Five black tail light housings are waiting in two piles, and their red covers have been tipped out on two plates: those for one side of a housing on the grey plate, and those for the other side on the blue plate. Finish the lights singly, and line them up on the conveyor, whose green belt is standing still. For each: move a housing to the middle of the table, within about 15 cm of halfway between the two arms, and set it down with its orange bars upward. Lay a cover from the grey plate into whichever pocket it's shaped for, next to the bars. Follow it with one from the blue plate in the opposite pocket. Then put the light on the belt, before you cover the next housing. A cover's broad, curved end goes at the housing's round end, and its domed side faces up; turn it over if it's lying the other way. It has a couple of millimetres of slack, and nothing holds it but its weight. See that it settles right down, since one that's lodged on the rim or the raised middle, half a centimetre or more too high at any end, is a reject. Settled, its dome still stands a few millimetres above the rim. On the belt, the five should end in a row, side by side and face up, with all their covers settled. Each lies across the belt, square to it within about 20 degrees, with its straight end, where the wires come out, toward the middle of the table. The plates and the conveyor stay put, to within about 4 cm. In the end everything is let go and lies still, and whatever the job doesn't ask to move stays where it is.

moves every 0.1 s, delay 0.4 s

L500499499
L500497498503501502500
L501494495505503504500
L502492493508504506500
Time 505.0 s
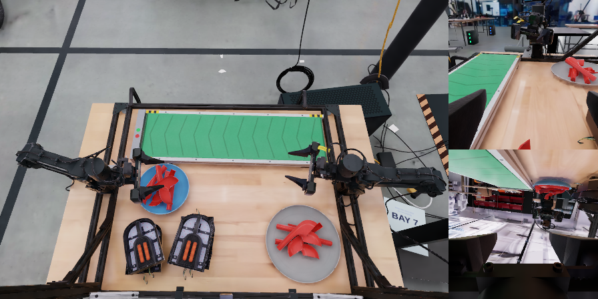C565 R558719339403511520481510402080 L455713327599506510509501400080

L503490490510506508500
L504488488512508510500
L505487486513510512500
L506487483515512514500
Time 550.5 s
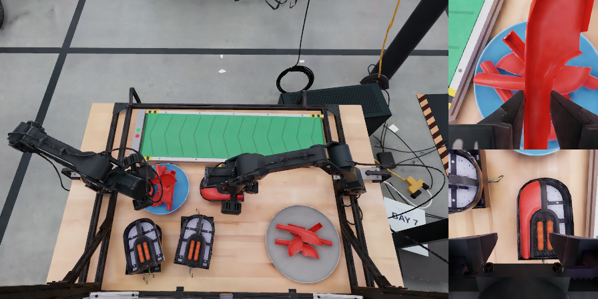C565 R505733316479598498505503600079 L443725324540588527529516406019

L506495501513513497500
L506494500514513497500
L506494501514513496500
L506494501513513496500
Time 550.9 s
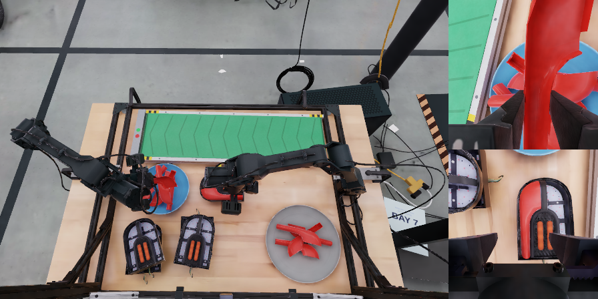C565 R505733316479598498505503600079 L446723325549580534512532406019

L506495501513513496500
L505495501514513497500
L506494501514513497500
L506494500513513496500
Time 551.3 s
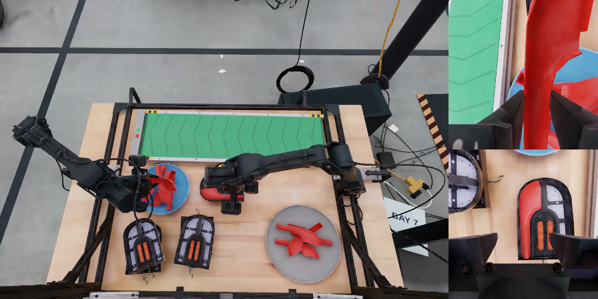C565 R505733316479598498505503600079 L448721325560571538497549413019

L506494501513513496500
L506495501514513497500
L506494501514513497500
L506494500513513496500
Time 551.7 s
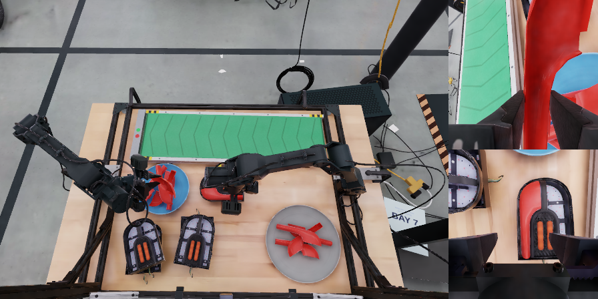C565 R505733316479598498505503600079 L451719325570561538484565425019

L505494500513513496500
L506494500514513496500
L506495500514514496500
L506495500513514496500
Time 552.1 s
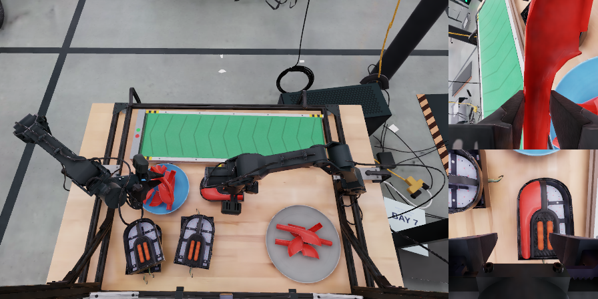C565 R505733316479598498505503600079 L453717325579550534475578442019

L505495500513513497500
L505495500514513497500
L505495500514513496500
L506495500514513496500
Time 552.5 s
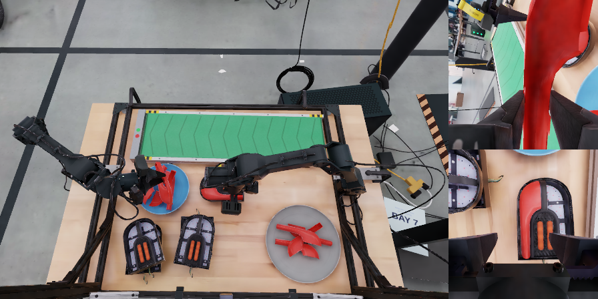C565 R505733316479598498505503600079 L455715326588540526470588463019

L506495499514513496500
L505496499513513497500
L504497500512512497500
L503498500509508498500
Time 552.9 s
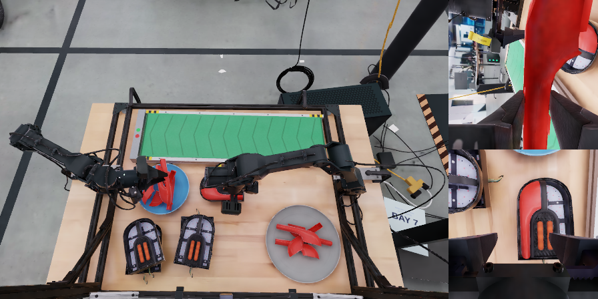C565 R505733316479598498505503600079 L458713326593533516470594485019

L503499499509509497500
L504500499511510497500
L504501499509509498500
L502500499504504499500
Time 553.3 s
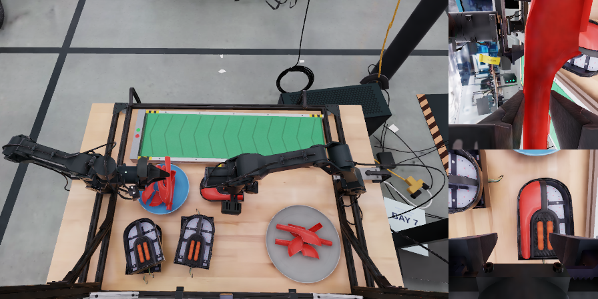C565 R505733316479598498505503600079 L459712326596527505472596505019

hold
hold
hold
hold
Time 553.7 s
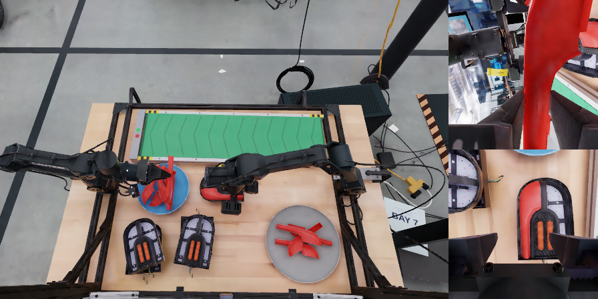C565 R505733316479598498505503600079 L461712325597524498477596517019

R496497502497501503500
R493493503493502505500
R489491505489504507500
R487490506487505509500
R486489507485506510500
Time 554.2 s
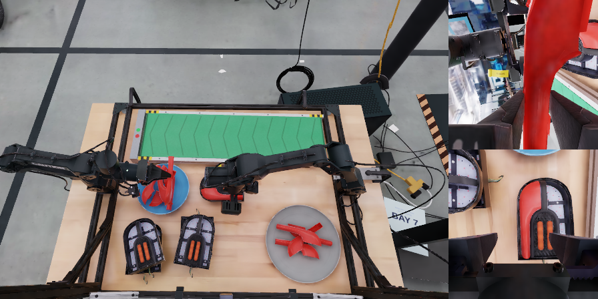C565 R505733317478597497505504600079 L461712325597524498477596517019

R486490507485506510500
R486490506485505510500
R486490507486505510500
R486490507486505510500
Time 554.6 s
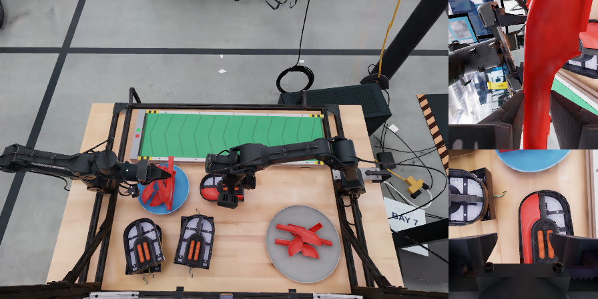C565 R500729319465592483511522597079 L461712325597524498477596517019

R486491507485506510500
R486491506485506510500
R486491506485505510500
R486490507486505510500
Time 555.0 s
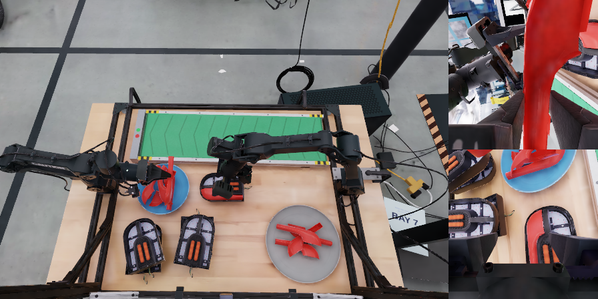C565 R494725322451581469514543589079 L461712325597524498477596517019

R486491508486505510500
R486491508486506510500
R487491507485505510500
R487492507485505510500
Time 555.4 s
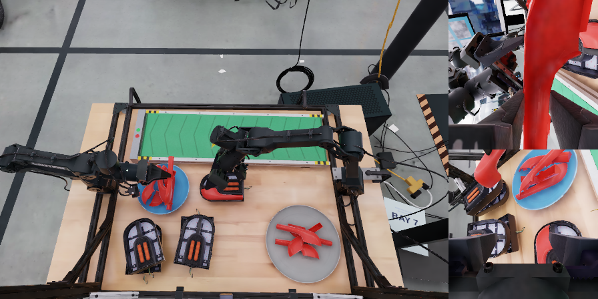C565 R488721325437566458514562577079 L461712325597524498477596517019

R487492507485505510500
R487492508485506510500
R486492508485506510500
R487493508486505509500
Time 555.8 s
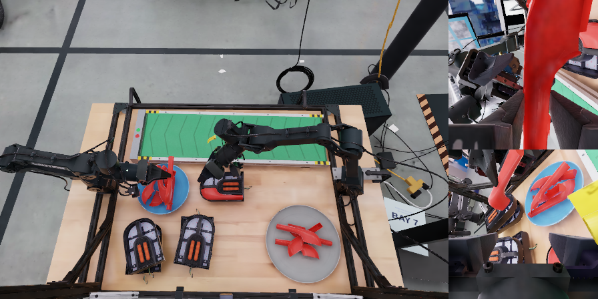C565 R482717328425547453510578562079 L461712325597524498477596517019

R487493508486505509500
R492497505491503506500
R493497503492503505500
R493497505492503506500
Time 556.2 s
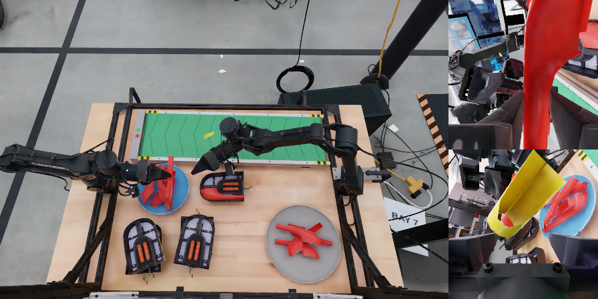C565 R476714331416526453503590544079 L461712325597524498477596517019

R493497505491503506500
R495498503495502504500
R496500502496502502500
R496501502495502502500
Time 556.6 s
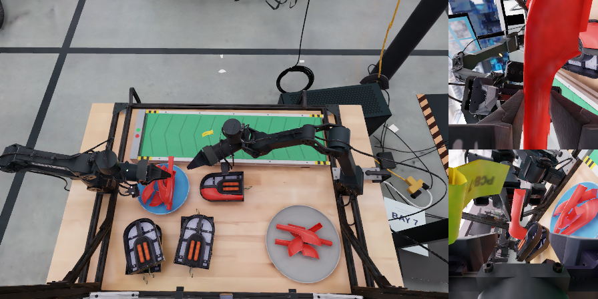C565 R473712333412512455496595532079 L461712325597524498477596517019

R495500503495502503500
R495501503495502503500
R495500503495502504500
R496501502495501503500
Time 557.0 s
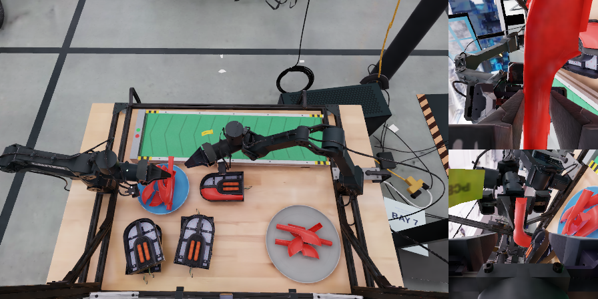C565 R471711334410504457493596525079 L461712325597524498477596517019

R498500501497500502500
hold
hold
hold
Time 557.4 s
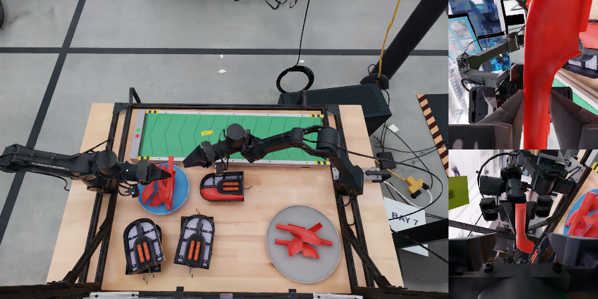C565 R469711335409497460488597519079 L461712325597524498477596517019

hold
hold
hold
hold
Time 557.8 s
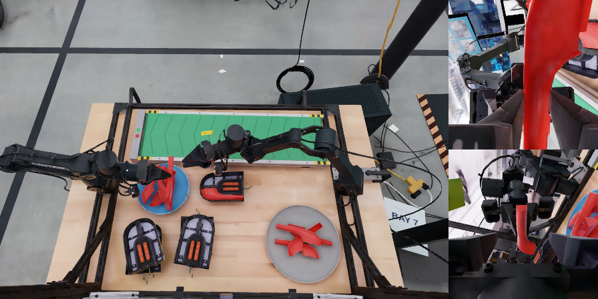C565 R469711335409496460488598518079 L461712325597524498477596517019

R493497497500501498495
R487496494499501497495
R486495492499501497492
R491497495499501498492
R492499497500500499492
R492500497500500500492
R493499497500500500492
R494501497500500500492
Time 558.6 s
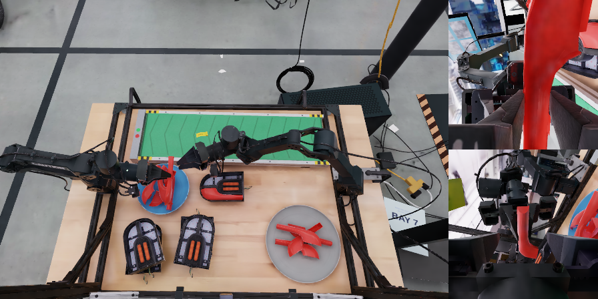C565 R464710333408499461492598518069 L461712325597524498477596517019

R495500498500500500492
R495500498500500500492
R497500498500500500492
R497500499500500500492
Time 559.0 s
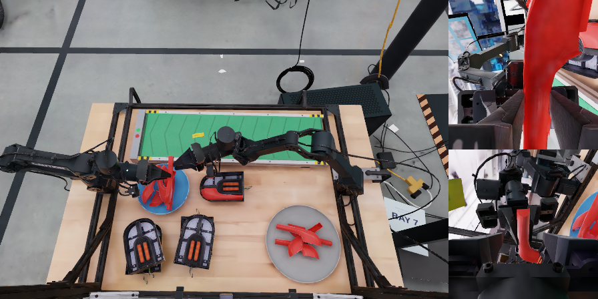C565 R461710332408499461492598518058 L461712325597524498477596517019

R497500498500500500492
R497501499500500500492
R499501500500500499492
R500500500500500500492
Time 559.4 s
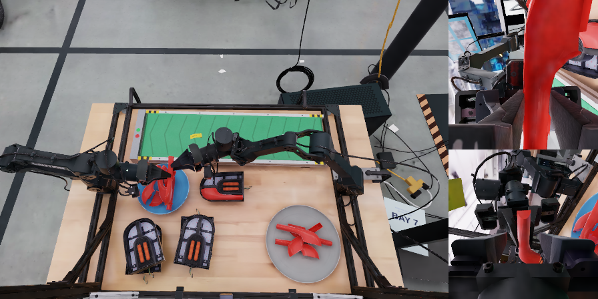C565 R460710331408499461491598518046 L461712325597524498477596517019

R500500500500500500492
R500500499500500500492
R500501500500500500492
R500501500500500500492
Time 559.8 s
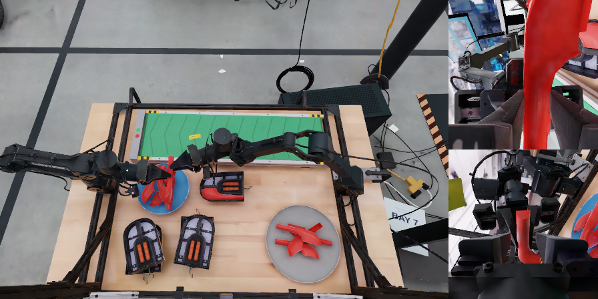C565 R459710331408500461492598518035 L461712325597524498477596517019

R500500500500500500492
R500500500500500500492
R500500500500500500492
R500500500500500500492
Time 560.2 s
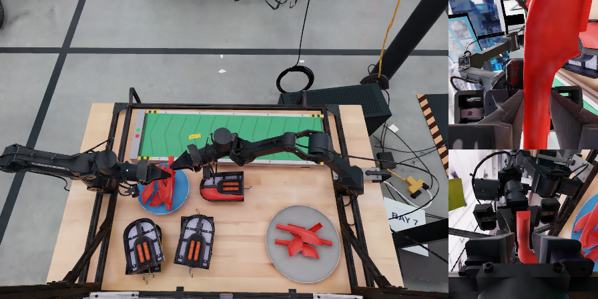C565 R459710331408499461492598518023 L461712325597524498477596517019

R500500500500500500495
R500500500500500500495
R500500500500500500506
hold
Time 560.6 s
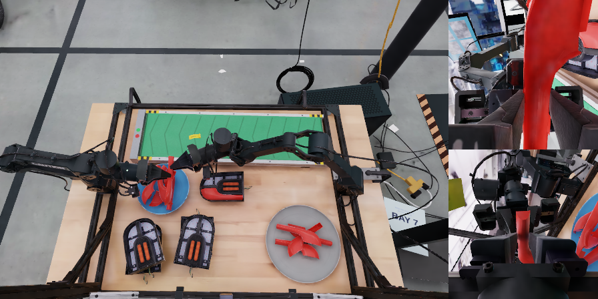C565 R459710331408499461492598518017 L461712325597524498477596517019

hold
hold
L499500500500500500540
L499500501500500500540
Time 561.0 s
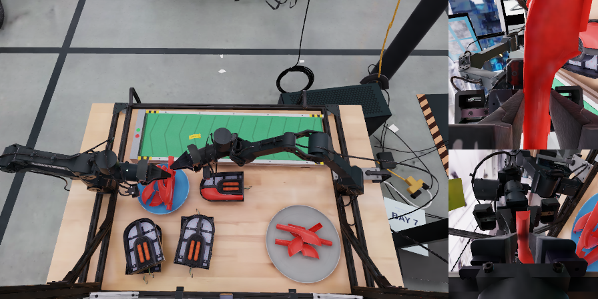C565 R459710331408499461492598518017 L461712325597524498477596517019

L499500500500500500540
L499500500500500500530
L500500500500500500517
L500500501500500500507
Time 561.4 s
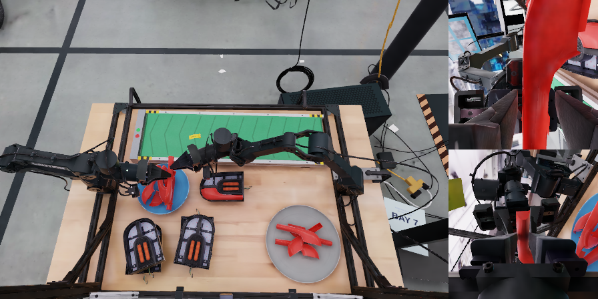C565 R459710331408499461492598518017 L460712326597524498476596517049

hold
hold
hold
hold
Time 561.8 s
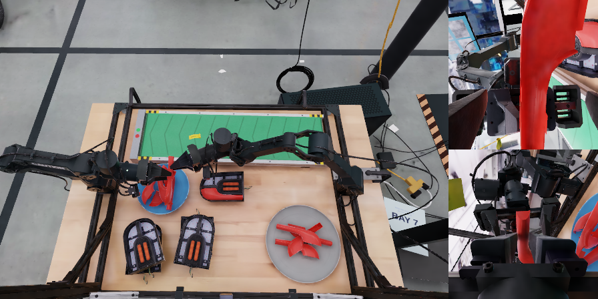C565 R459710331408499461492598518017 L460712326597524498476596517078

R506502500
R512503500
R522506499
R530509500
R523506501497503497500
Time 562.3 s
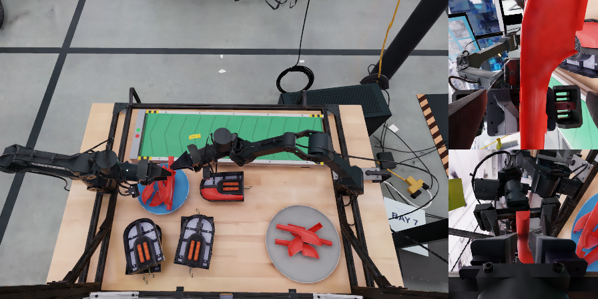C565 R460710331408499461492598518017 L460712326597524498476596517079

R512503502494506495500
R508502502491509492500
R510506503489511490500
R511507503488511489500
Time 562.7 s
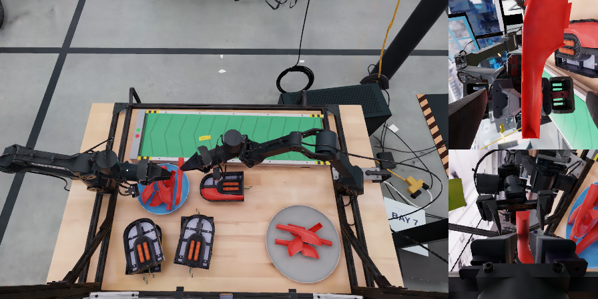C565 R470712331408500462493598517017 L460712326597524498476596517079

R511507502488511490500
R511506502488511490500
R511507502488512490500
R511507503488512489500
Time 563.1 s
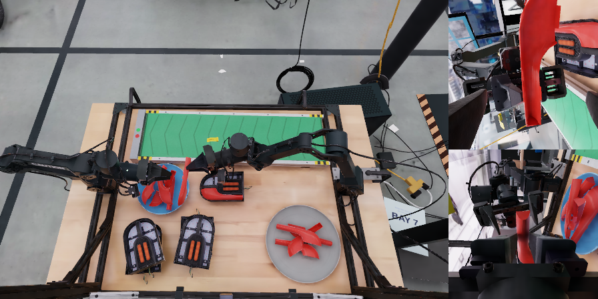C565 R473714332403508475507600503017 L460712326597524498476596517079

R512507503488512489500
R512507503488511490500
R512509503488512490500
R511508502487512490500
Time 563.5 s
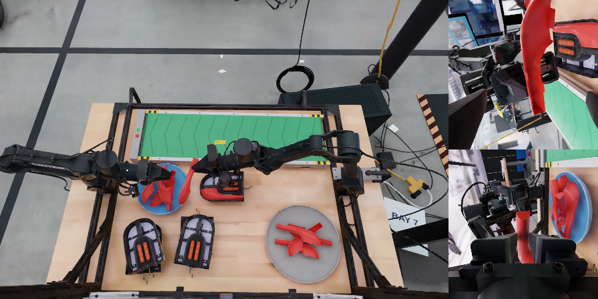C565 R478717333402519489521597486017 L460712326597524498476596517079

R512508502487511489500
R512508502488511489500
R512508503488512490500
R511508503488512490500
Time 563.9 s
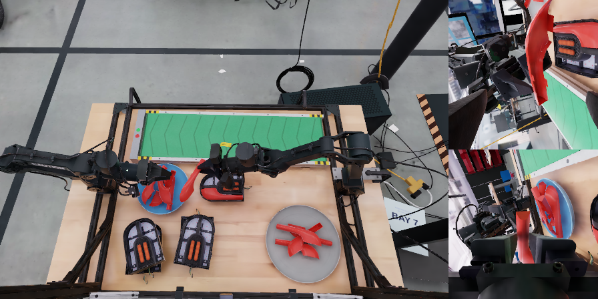C565 R483719334405533502530589466017 L460712326597524498476596517079

R511507502488511490500
R512508503488512489500
R512508502488512489500
R512508502488512490500
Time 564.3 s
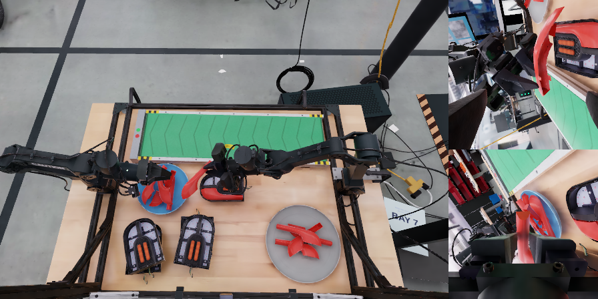C565 R488723335412547510535577447017 L460712326597524498476596517079

R512508502488511490500
R512509502488511490500
R513508502488512490500
R513509502488512489500
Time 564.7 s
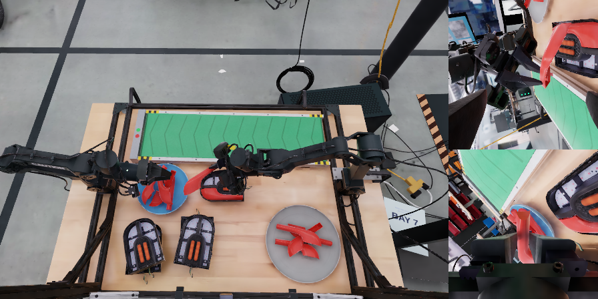C565 R493726335423562515536562430017 L460712326597524498476596517079

R512508502488511489500
R512509502488511489500
R512509501488511490500
R512509501488512490500
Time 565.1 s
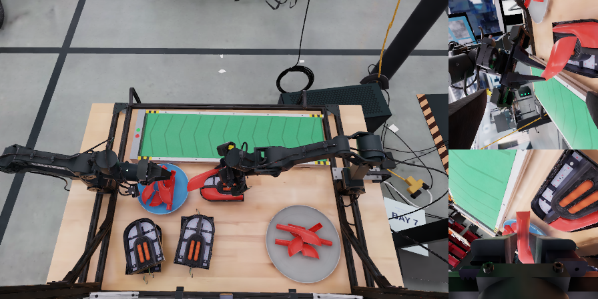C565 R498729336435575516530545416017 L460712326597524498476596517079

R512509502488512490500
R512509501489511490500
R511509501490509491500
R508507500493507493500
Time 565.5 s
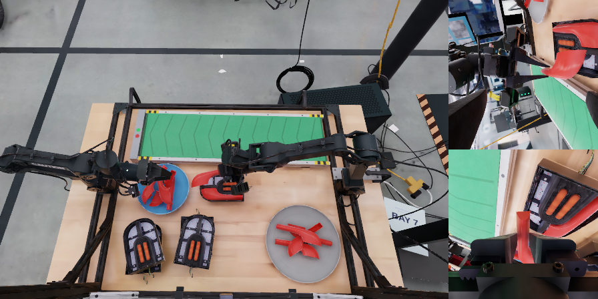C565 R503732337450585513521527406017 L460712326597524498476596517079

R505505500494505495500
R504505500495504496500
R504504501496504497500
R503504501497504497500
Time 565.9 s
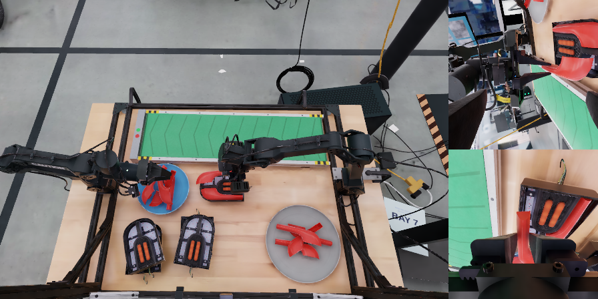C565 R508735337462592507510512401017 L460712326597524498476596517079

R502503501497503497500
R503504500497503497500
R503504500497503498500
R501502501
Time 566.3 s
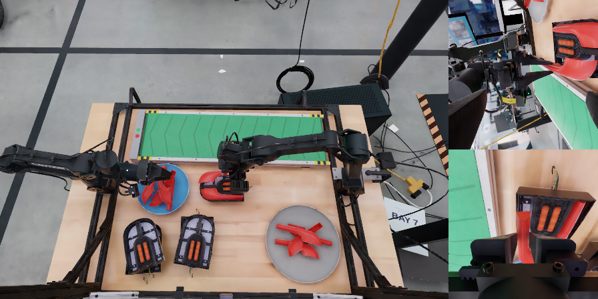C565 R509737337467594505504507400017 L460712326597524498476596517079

R501501501
hold
hold
hold
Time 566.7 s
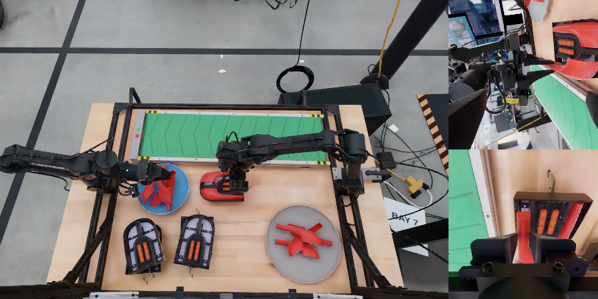C565 R510738337470595503501503400017 L460712326597524498476596517079

hold
hold
hold
hold
